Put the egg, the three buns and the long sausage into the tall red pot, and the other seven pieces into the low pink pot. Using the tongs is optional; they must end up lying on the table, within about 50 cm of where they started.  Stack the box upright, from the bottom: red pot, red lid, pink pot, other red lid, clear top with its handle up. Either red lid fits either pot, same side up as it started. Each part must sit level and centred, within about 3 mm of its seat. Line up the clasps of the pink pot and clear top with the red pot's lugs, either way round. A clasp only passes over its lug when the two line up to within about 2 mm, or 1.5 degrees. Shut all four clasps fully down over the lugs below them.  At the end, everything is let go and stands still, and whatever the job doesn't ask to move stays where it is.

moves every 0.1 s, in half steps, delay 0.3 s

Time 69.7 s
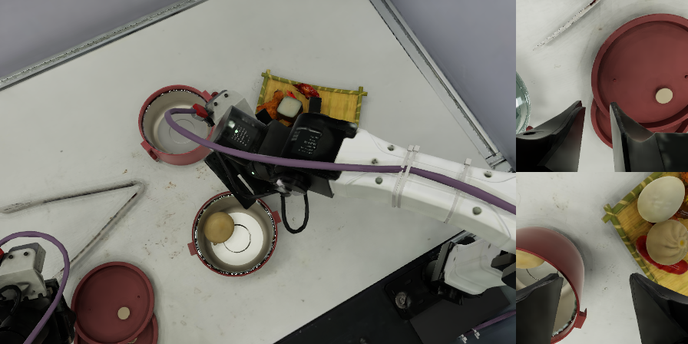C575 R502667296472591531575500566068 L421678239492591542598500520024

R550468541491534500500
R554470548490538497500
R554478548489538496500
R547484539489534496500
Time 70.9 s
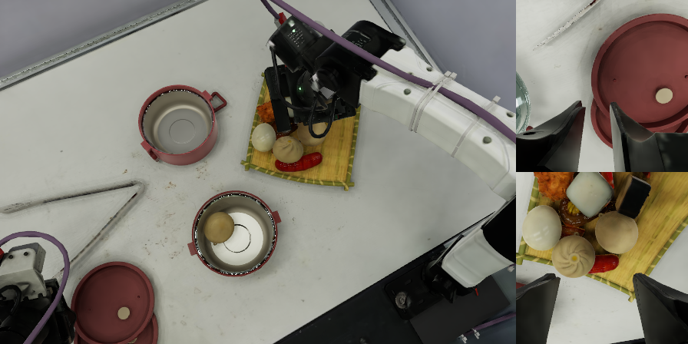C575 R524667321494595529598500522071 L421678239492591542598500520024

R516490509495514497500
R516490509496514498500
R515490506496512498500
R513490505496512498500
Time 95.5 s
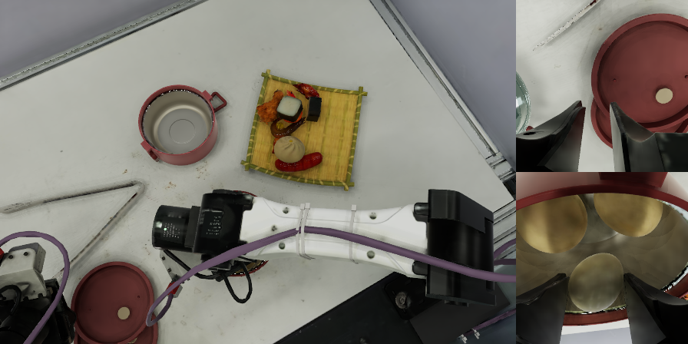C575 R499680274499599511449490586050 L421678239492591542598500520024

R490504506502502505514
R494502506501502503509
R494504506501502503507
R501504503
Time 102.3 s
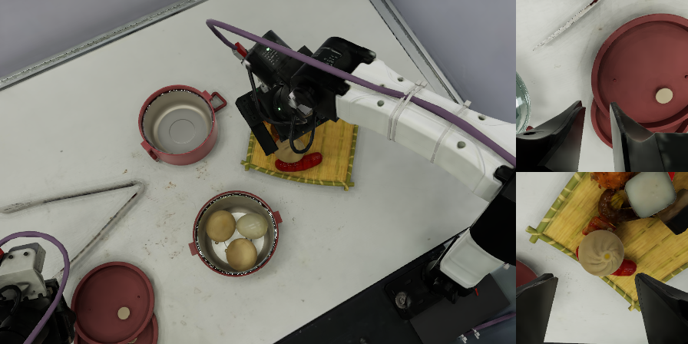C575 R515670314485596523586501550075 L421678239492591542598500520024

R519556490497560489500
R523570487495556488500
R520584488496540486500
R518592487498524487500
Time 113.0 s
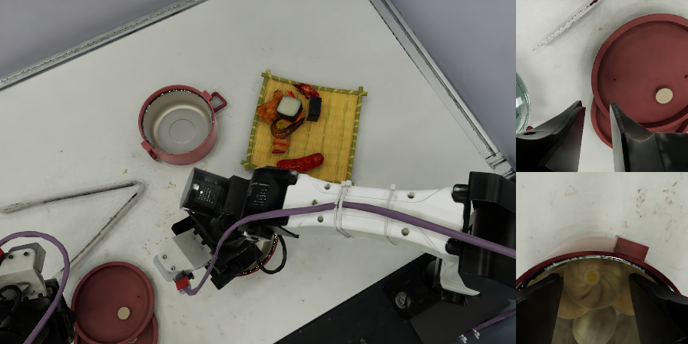C575 R485681264457583465437499578063 L421678239492591542598500520024

R501362503
R526360528504508497500
R560376553506516489500
R586414567507520483500
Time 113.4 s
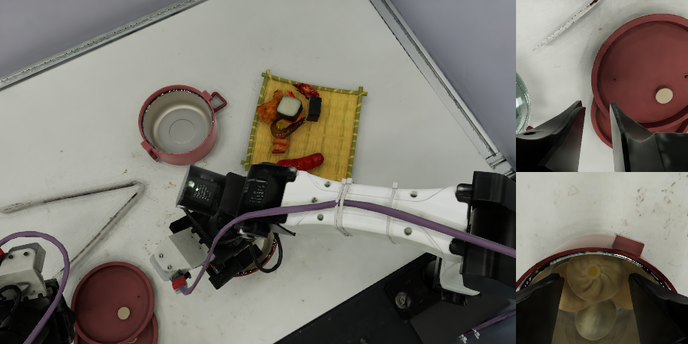C575 R485676264458584465437501578063 L421678239492591542598500520024

R594438583508524481500
R588454577510522482500
R582462572510518485500
R574462572513518489500
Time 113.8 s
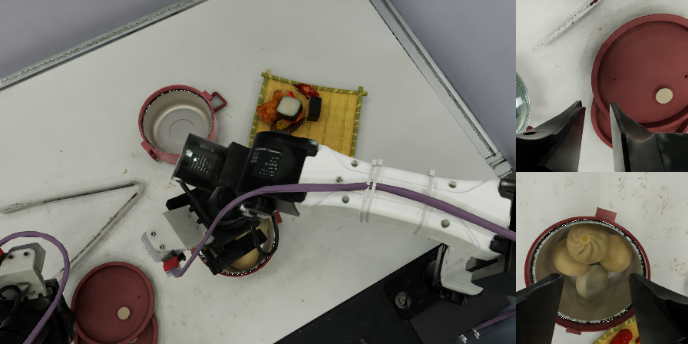C575 R489662271459586469443502582063 L421678239492591542598500520024

R572460573514516492500
R573460576514518492494
R575464575515516490494
R572468573515516490488
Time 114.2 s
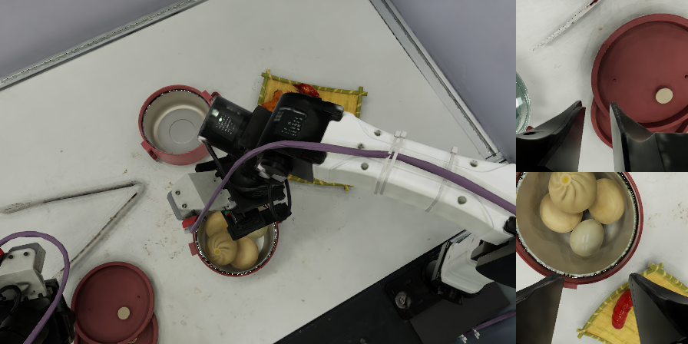C575 R500662282465590475453506588063 L421678239492591542598500520024

R567480569514514492488
R559488559513512493491
R551496548513510493500
R548502537510508494500
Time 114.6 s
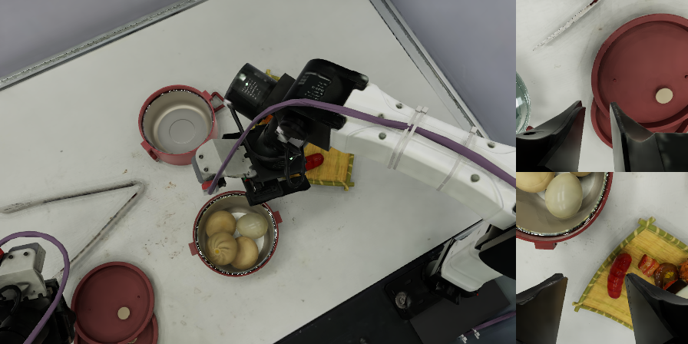C575 R509662293469593482463506593053 L421678239492591542598500520024

R539500528509504496500
R529496527510504499500
R522494526511502501500
R521494520509502500500
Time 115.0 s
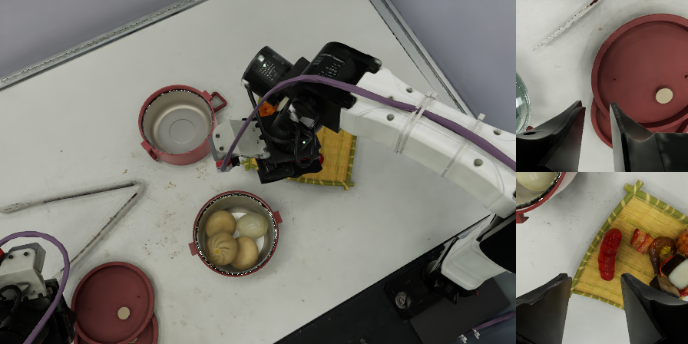C575 R516665300473595487470505595047 L421678239492591542598500520024

R520494518509502500500
R519492519509502500500
R519494519508502502500
R520494518506502501500
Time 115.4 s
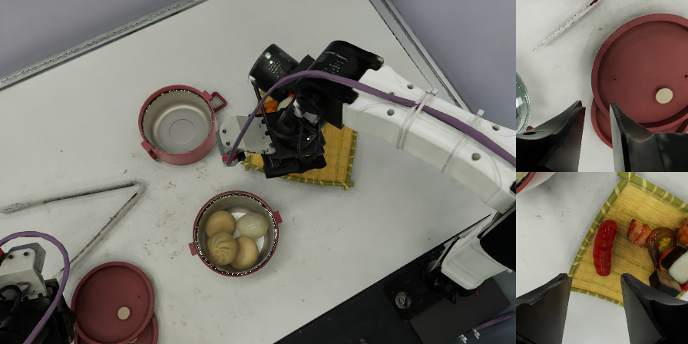C575 R518667303474596489472504596047 L421678239492591542598500520024

R517490514506502501500
R513484509506500501500
R510484507506498501500
R511484506
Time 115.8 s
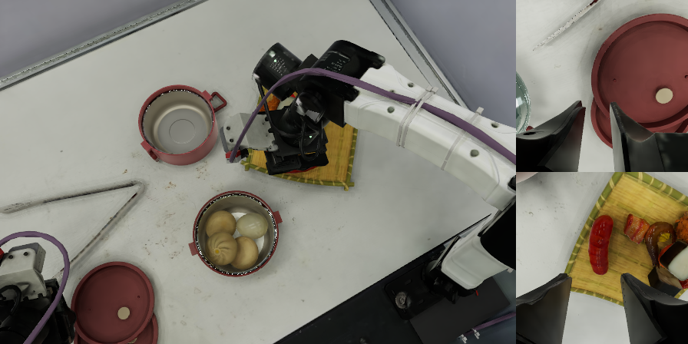C575 R519669305475596490474503596047 L421678239492591542598500520024

R511484506
R511484506
R509484505
R508484502
R507488499
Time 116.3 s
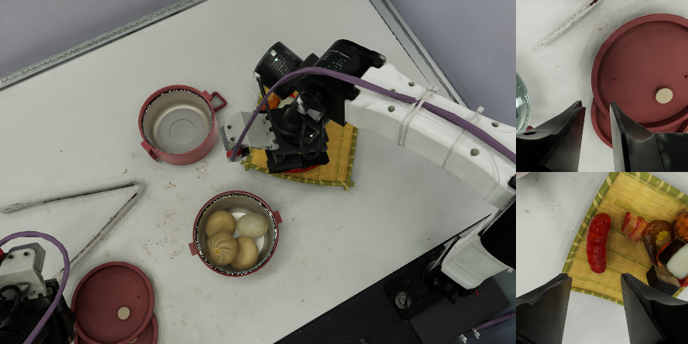C575 R520669305475596491473502596047 L421678239492591542598500520024

R504494497
R504500497
R504504497
hold
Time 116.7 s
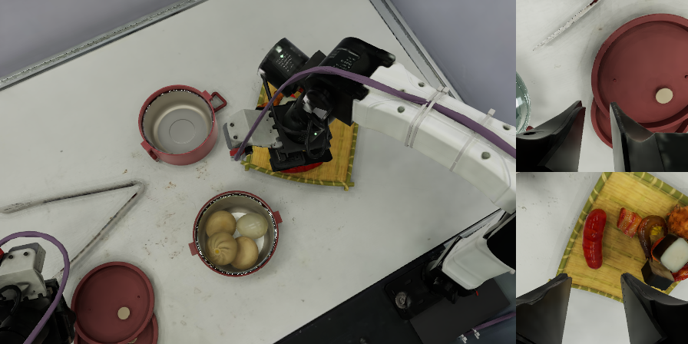C575 R520667306474596493473499596047 L421678239492591542598500520024

hold
hold
hold
R498526499500504500500
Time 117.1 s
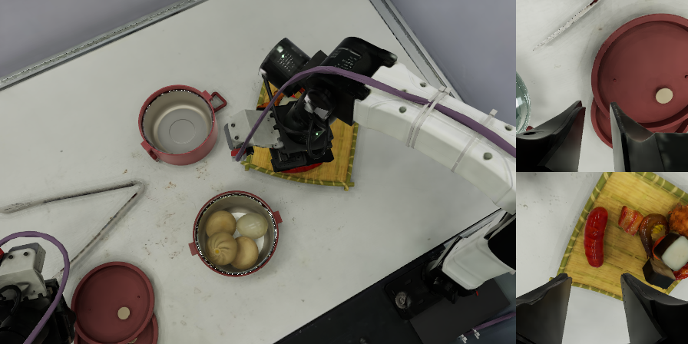C575 R521666306474596493473500596047 L421678239492591542598500520024

R499552497500506500500
R499576497500508500500
R494584503503510504500
R485578510505510507500
R479574514507510508500
R478568515507508508500
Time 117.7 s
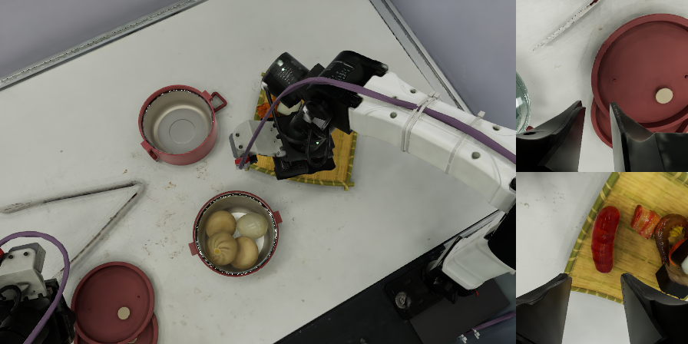C575 R523674304477597490474504596047 L421678239492591542598500520024

R477568517505506507500
R481552515504504505500
R483536511503504504500
R485520510
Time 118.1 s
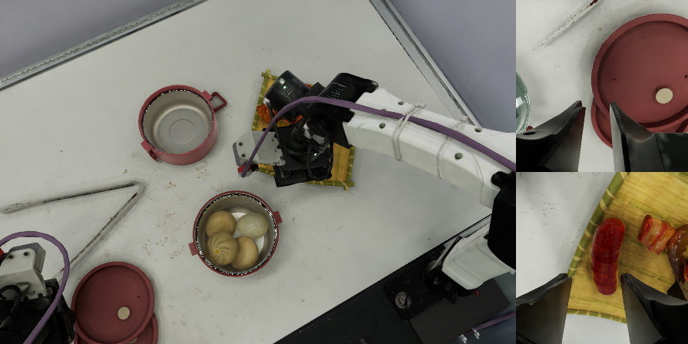C575 R524684303476597492476502597047 L421678239492591542598500520024

R487514507
R491514504
R494514503
R496512500498504499494
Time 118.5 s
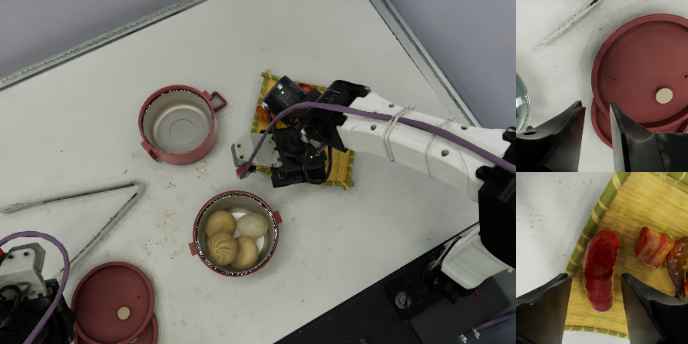C575 R522688305474596494477500597047 L421678239492591542598500520024

R498510499498502499494
R498504499498502499488
R500502500500500500488
R500500500500500500488
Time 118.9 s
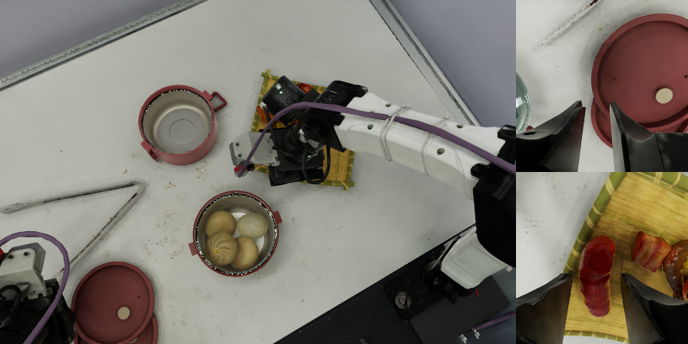C575 R521689305474596494478500598044 L421678239492591542598500520024

R500498500500500500488
R501498498500500500488
R501498498500498500488
R501498498500498500488
